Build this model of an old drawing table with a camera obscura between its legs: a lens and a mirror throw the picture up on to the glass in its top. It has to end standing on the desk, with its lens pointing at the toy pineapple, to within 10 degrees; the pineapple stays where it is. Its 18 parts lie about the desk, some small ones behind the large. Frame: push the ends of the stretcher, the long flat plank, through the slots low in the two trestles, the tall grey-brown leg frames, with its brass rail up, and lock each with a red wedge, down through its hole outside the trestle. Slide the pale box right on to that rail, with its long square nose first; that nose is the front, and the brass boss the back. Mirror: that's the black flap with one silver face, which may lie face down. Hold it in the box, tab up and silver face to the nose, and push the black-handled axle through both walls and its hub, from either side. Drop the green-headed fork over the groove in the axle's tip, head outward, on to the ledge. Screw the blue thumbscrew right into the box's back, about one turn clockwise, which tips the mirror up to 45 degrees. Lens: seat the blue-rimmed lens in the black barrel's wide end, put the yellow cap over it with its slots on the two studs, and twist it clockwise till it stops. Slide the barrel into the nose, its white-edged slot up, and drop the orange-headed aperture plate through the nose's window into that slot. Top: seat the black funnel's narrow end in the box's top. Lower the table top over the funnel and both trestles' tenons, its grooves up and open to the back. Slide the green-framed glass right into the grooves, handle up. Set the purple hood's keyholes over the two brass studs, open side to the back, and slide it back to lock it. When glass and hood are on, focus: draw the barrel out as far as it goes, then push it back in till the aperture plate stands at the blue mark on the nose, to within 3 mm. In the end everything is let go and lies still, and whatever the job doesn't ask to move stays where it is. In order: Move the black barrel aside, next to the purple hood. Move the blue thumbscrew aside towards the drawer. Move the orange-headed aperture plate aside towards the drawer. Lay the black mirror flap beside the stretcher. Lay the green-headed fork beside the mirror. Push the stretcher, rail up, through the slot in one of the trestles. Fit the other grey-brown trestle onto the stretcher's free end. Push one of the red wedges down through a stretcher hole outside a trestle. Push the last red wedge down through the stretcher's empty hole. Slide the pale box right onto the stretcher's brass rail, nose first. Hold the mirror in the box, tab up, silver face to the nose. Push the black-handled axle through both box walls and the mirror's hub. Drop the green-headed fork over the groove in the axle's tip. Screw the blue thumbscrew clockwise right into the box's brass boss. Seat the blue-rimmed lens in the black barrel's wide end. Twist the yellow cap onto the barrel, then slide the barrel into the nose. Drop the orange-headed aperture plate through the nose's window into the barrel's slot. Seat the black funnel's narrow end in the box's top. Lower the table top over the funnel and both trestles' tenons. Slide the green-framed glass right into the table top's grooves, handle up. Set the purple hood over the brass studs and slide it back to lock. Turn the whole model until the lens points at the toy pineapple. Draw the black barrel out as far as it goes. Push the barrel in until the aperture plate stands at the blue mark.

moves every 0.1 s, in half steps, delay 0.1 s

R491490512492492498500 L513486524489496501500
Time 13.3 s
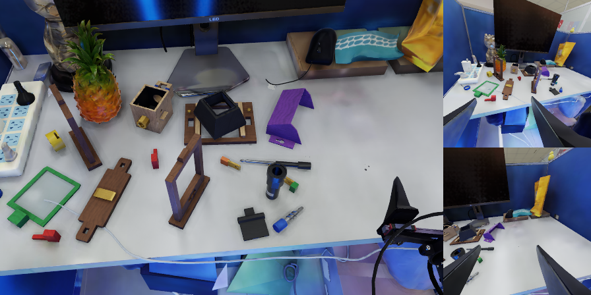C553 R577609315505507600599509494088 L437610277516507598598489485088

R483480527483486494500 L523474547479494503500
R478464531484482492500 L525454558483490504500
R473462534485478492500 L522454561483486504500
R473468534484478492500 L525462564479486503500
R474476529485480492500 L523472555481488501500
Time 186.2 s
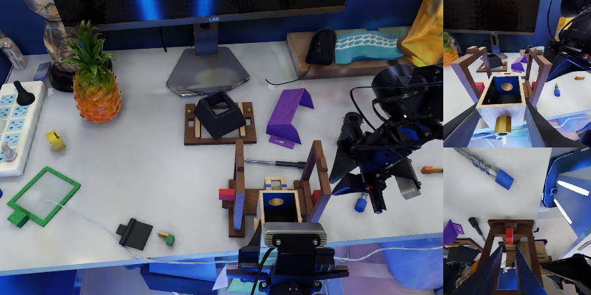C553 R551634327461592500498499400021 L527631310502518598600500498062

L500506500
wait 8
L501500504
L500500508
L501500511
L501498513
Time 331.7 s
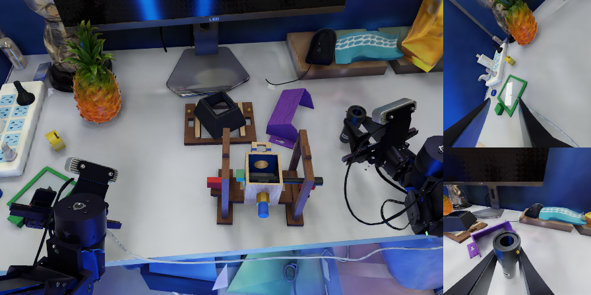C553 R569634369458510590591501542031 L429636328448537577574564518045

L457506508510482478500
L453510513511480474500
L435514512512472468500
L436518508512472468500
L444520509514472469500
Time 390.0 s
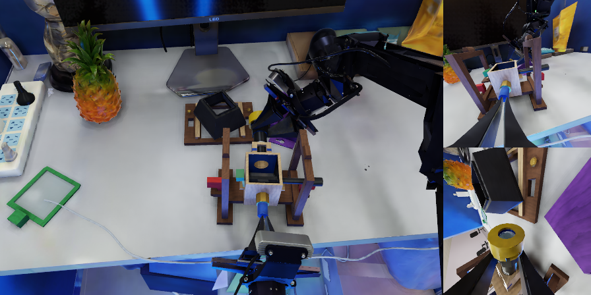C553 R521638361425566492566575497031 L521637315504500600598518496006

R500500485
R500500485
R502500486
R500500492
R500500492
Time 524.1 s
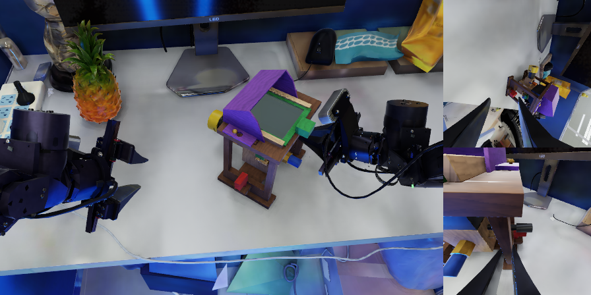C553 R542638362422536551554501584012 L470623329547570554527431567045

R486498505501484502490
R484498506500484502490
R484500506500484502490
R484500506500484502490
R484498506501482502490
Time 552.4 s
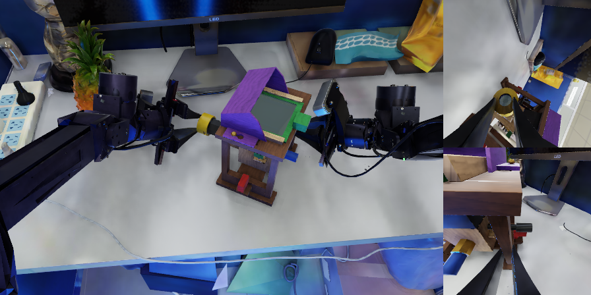C553 R539638365415536539542501591012 L493636368571551548525417551029

hold
L496500501
L493500502
L495498503
L495500503
L495500503
L495500503
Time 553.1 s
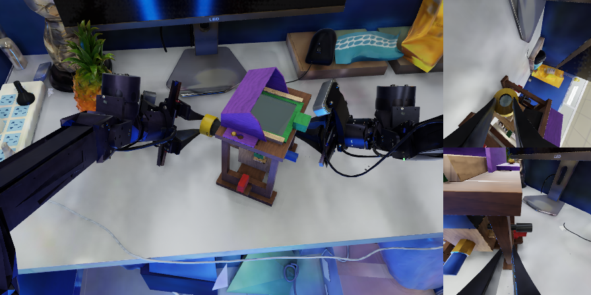C553 R539638365415536539542501591012 L494636368572551548525418551029

L497500503
hold
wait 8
L494502500
L489502503
L491502504500500500528
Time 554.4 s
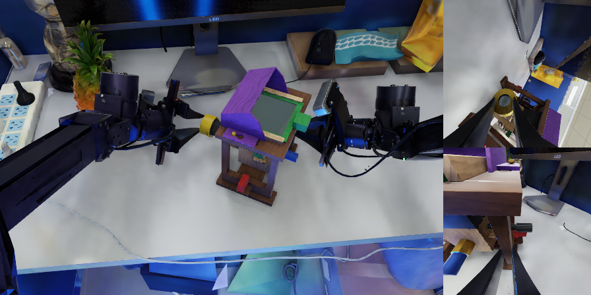C553 R539638365415536539542501591012 L492636369571551549524417551034

L498502501500500500528
L503504497500502500517
L503506497
L505506497
L505506497
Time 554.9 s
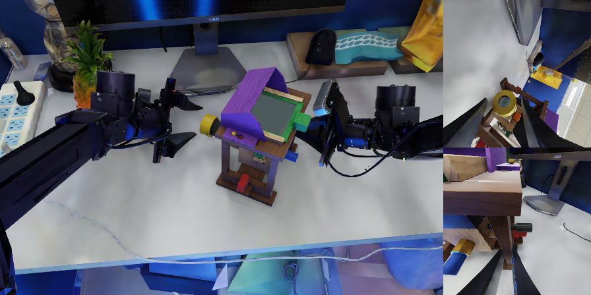C553 R539638365415536539542501591012 L492636369571551549524417551055

L505504497
L518502492496494507500
L534502486490488514500
L541502484487484517500
L534492488492484515500
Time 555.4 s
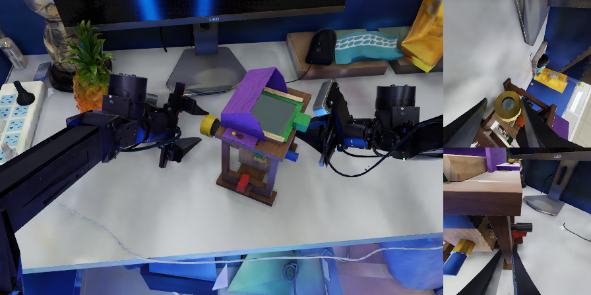C553 R539638365415536539542501591012 L496638367564558550527422556056

L528494487493486513500
L511492497496490507500
L504490501496490507500
L504490501496490507500
L511494497496490507500
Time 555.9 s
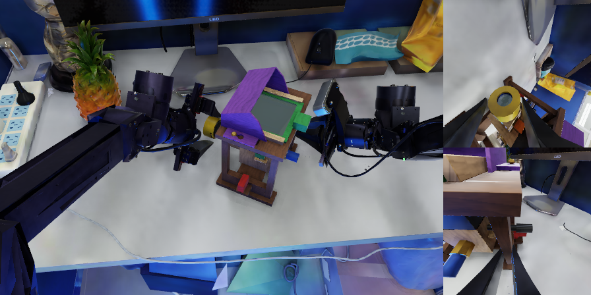C553 R539638365415536539542501591012 L502637365556565552529426561056

L514500493494492507500
L511500497494490507500
L506502500496490507500
L500504498497494505480
L498504500497496503480
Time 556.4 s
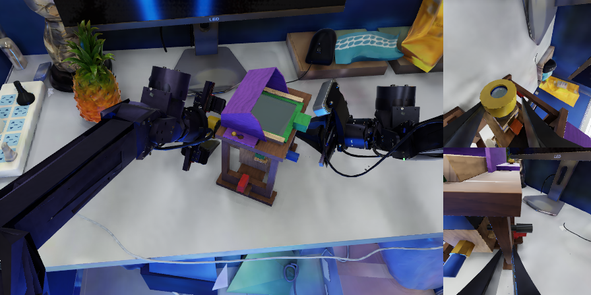C553 R539638365415536539542501591012 L505637364552568552530429564048

L495502503500496502488
L495500503500496502494
L495500503500496500494
L495500503500496500494
L495500503500498500504
L495498503
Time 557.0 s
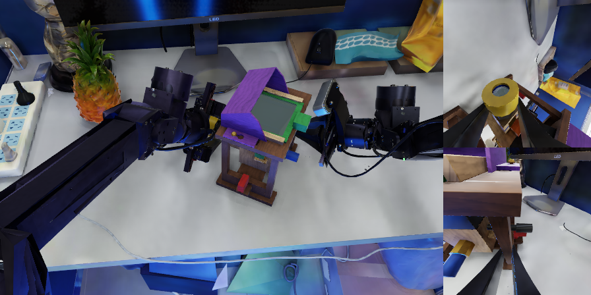C553 R539638365415536539542501591012 L505638364551568552530429564042

L496498501
L496500501
L496500501
L496500501
L496498501
L496500501
L498500501
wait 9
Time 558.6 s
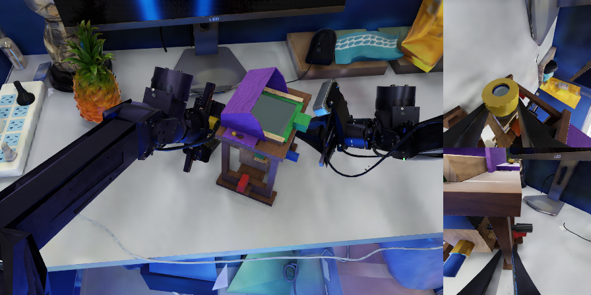C553 R539638365415536539542501591012 L504638364551569552530429564042

hold
hold
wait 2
L500500502
L495500503
L493500502
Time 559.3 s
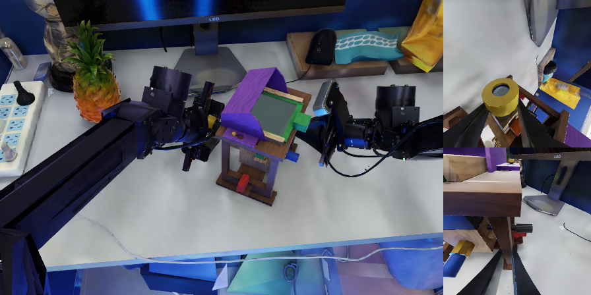C553 R539638365415536539542501591012 L503637365550569553529429565042

L498500501
L502500500
L502500500
L500500500
L500500500
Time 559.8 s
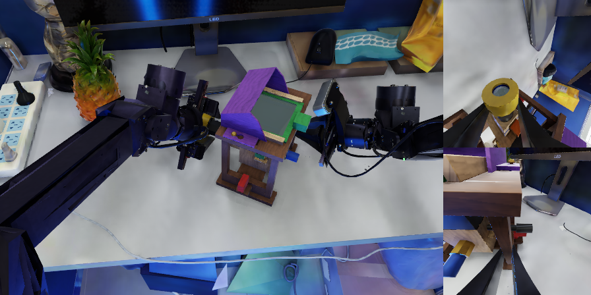C553 R539638365415536539542501591012 L501637366549569553528430565042

L502500500
L502498500
L500500500
L498500501
hold
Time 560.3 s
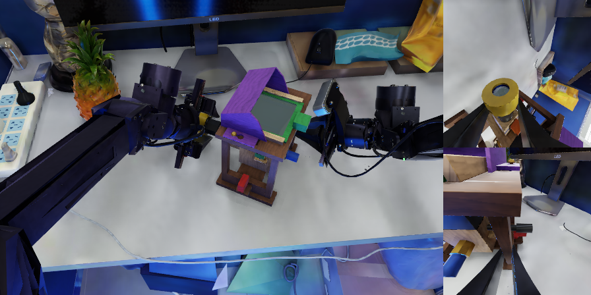C553 R539638365415536539542501591012 L500637366551569552529430565042

hold
hold
hold
hold
hold
hold
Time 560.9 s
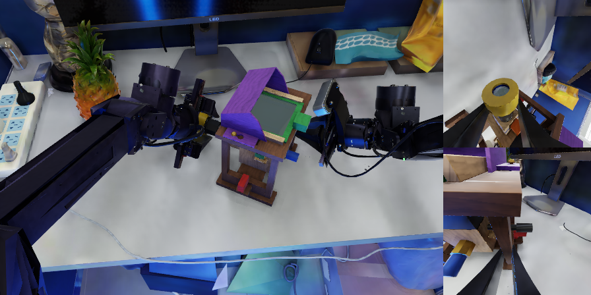C553 R539638365415536539542501591012 L500637366551569552529429565042

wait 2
L500500502
L498500501501498502500
L498500501
L495500503
L495500503
L495500503
L495500503
L495500503
L495500503
L496500501
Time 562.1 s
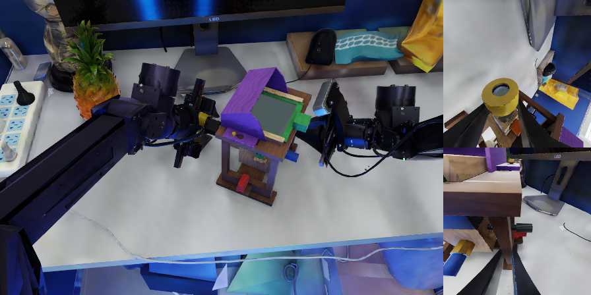C553 R539638365415536539542501591012 L500637367551569552530429564042

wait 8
L500498500
L498498501500498502500
L498498501
L498496501
L498498501
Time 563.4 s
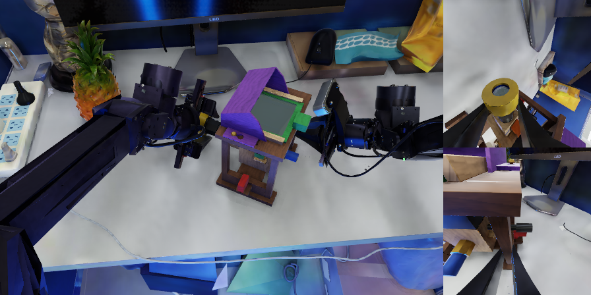C553 R539638365415536539542501591012 L500638366549569553530430564042

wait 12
L502500500
L504500499
L507500498
L509500496
L511500497
L514500495
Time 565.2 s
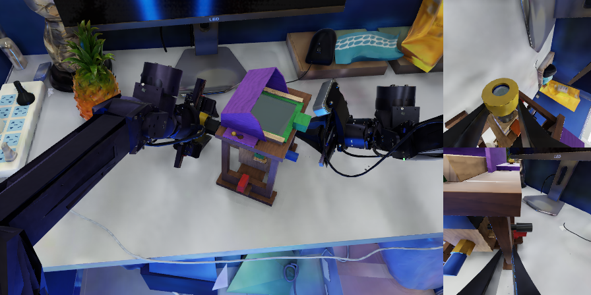C553 R539638365415536539542501591012 L500637367549570553530430565042

L516500494
L514500493
L516500494
L518500492
L517498492
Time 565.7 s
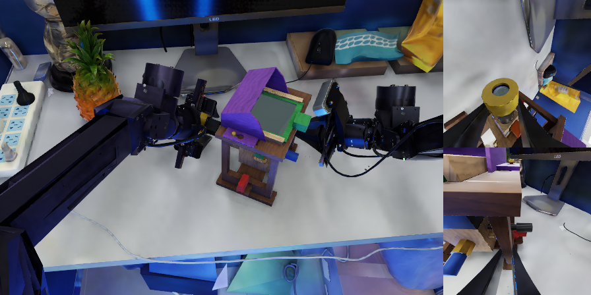C553 R539638365415536539542501591012 L500638367547570554530430565042

L517498492
L517498492
L518498492
L517498492
L517498492
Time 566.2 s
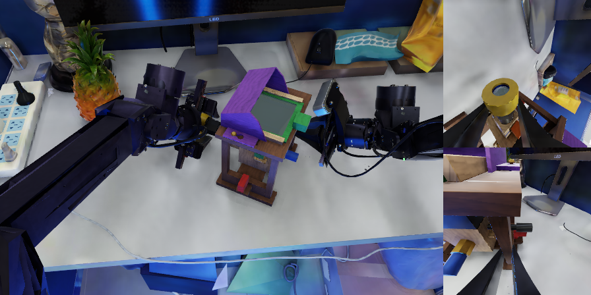C553 R539638365415536539542501591012 L500638367547570554530430565042

L517498492
L514498493
L514498493
L514498493
L514498493
L512498493
hold
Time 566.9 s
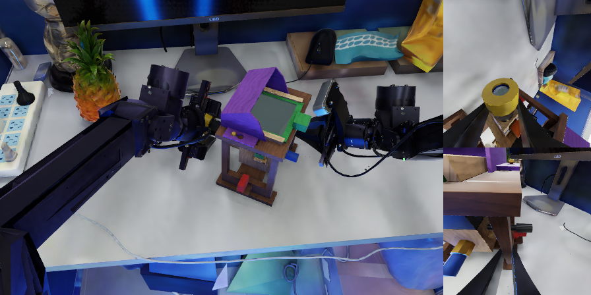C553 R539638365415536539542501591012 L503637365550569553530430564042

L486502507
L484502506
L488502505
L495502503
L495500503
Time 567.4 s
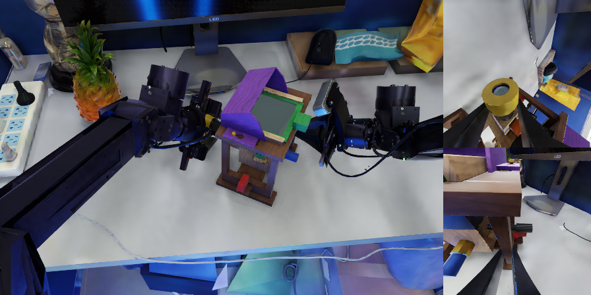C553 R539638365415536539542501591012 L502637365549569553529430565042

L495500503
L496500501
L496500501
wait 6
L504500499
L504500499
L505500497
L507500498
L507500498
L509500496500504498500
L509500496
L511500497499504496500
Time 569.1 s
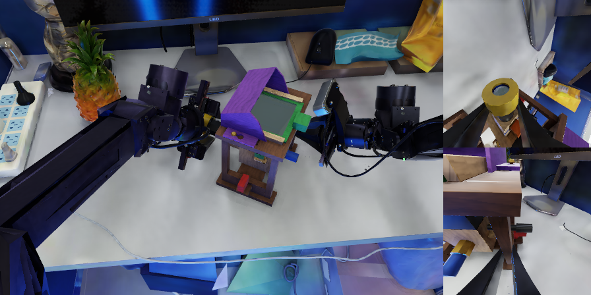C553 R539638365415536539542501591012 L501638366548570553530430565042

L511500497
L509500496
L509500496
L509500496
L506500500
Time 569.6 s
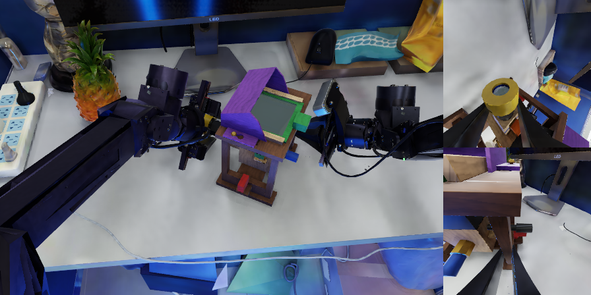C553 R539638365415536539542501591012 L502637365550569553530430565042

L504502499
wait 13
L498500501
L498500501501498502500
L495500503
L495500503
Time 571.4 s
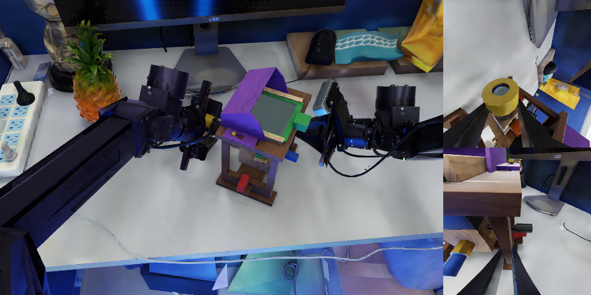C553 R539638365415536539542501591012 L503637365550569553530429564042

L495500503
L493500502
L493500502
L493500502
L493500502
L493500502
L496500501
L496500501
L496500501
L496500501
L496500501
L496500501
L496500501
L496500501
L496500501
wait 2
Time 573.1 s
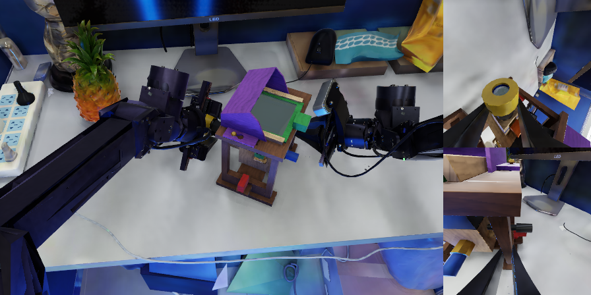C553 R539638365415536539542501591012 L502638365550569553530429564042

hold
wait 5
R500500500500500502515 L502500500500500500514
R500500500500500500515 L502500500500500500514
R500500500502500500513 L502500500500500500510
R505506505 L511496497
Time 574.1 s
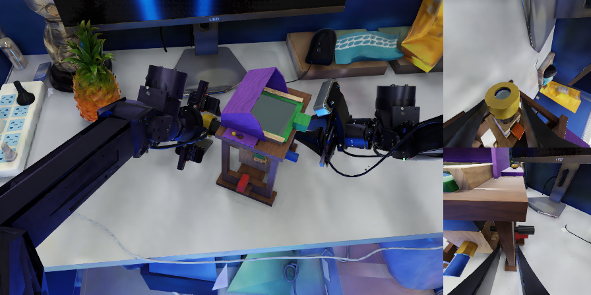C553 R538637364414534538540501591026 L500638366547570554529430565055

R505506505 L514496495
R503508505 L512498495
R503506503 L509500496
R501504502 L504500499
R500504500
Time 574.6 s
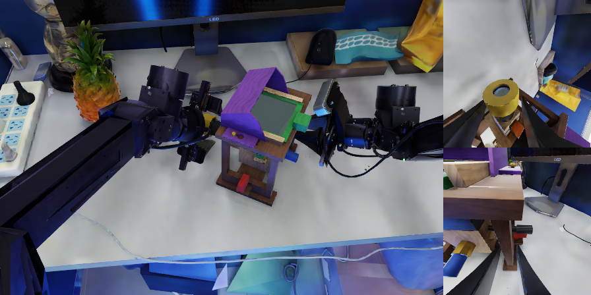C553 R539637365415535539542500591026 L502638365549569553530430564055

R518496492 L489484487
R535488484 L478466474
R545480478 L469448469
R541476475 L467442475
R536480474 L469448478
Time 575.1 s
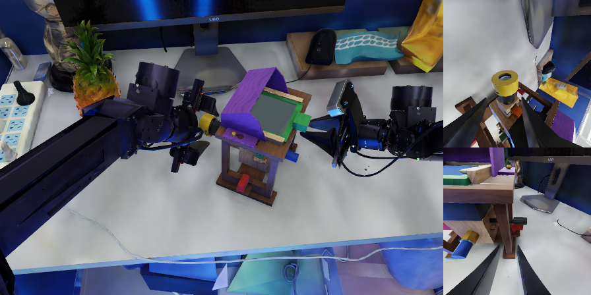C553 R546635362416536541544500590026 L498630360549569553529429564055

R531482475 L476456480
R522484479 L480464481
R512488485 L487482486
R502492490 L488488489
R498494493 L488488491
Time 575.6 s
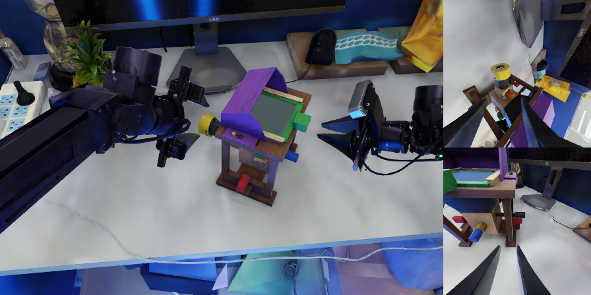C553 R552634359416536540543501590026 L494622356549569554529429564055

R497492495 L488482491
R497492497 L487484493
R497494497 L487486493
R498496500 L489490493
L490490491
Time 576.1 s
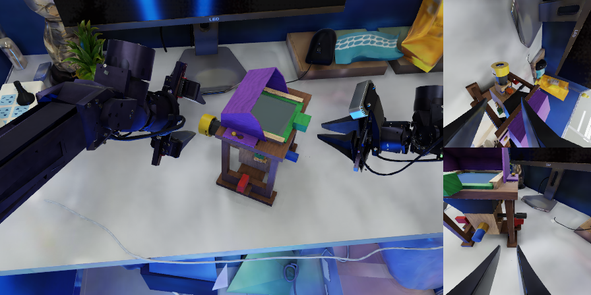C553 R551633359415535539542501591026 L493618355549569554529429564055

L490490491
L491494496
L494500499
L494502499
L496502499
